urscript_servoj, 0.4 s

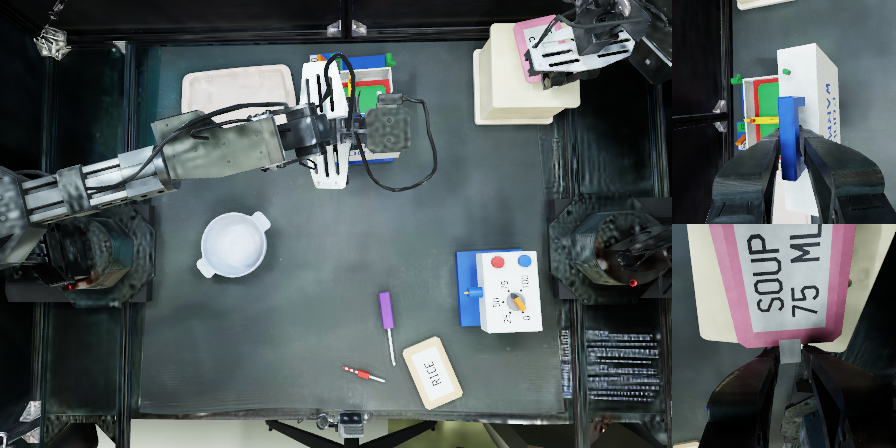R joints -65 -6 24 0 73 17, 272 -332 157, -1 -1 -100, 16 -99 1, 15. L joints 15 9 -6 16 56 10, 182 -7 255, 35 -44 -83, -93 -6 -36, 8. Camera -9 5 871, 7 2 -100, -1 -100 -2
servoj([-1.1274, -0.1072, 0.4137, 0.0083, 1.2734, 0.2939]) # right
rq_move(192) # right
servoj([0.2588, 0.1506, -0.1055, 0.2774, 0.9781, 0.1831]) # left
rq_move(222) # left

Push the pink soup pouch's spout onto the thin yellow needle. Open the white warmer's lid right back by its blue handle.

rq_move(255) # right
servoj([-0.0380, 0.1552, 0.0557, 0.6636, 0.9517, -0.2370]) # left
rq_move(229) # left
